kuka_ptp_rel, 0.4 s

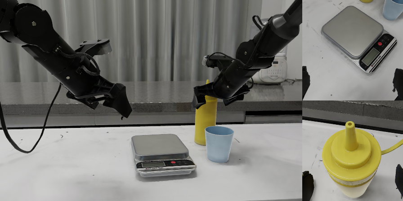R joints 15 87 -46 -1 1 3, 400 -187 136, 73 20 -65, 26 -97 0, 98. L joints -43 59 -34 -1 24 -1, 209 91 170, 52 -48 -71, -68 -73 0, 98. Camera -285 19 291, 98 -4 -21, -4 -100 0

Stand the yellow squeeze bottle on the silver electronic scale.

R: PTP_REL {A1 0.03, A2 4.96, A3 -2.23, A4 1.68, A5 -2.61, A6 -1.71}
R: GRIP(58.3)
L: GRIP(99.0)
